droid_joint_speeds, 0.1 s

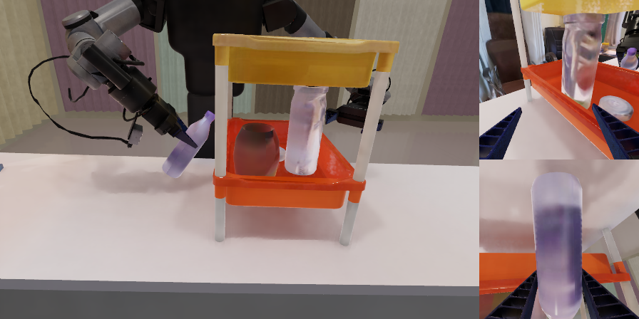R joints -59 -43 48 -71 -107 74 14, 377 -43 142, -19 61 -76, -97 -23 6, 56. L joints 17 52 6 -74 -18 -65 28, 335 381 184, 78 -63 -3, -63 -78 5, 100. Camera 1118 51 412, -92 4 -40, 3 100 4

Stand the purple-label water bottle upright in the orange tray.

[0.62, 0.27, -0.89, 0.03, -0.55, 0.42, 0.56, 0.85, 0.00, 0.00, 0.00, 0.00, 0.00, 0.00, 0.00, 0.03]
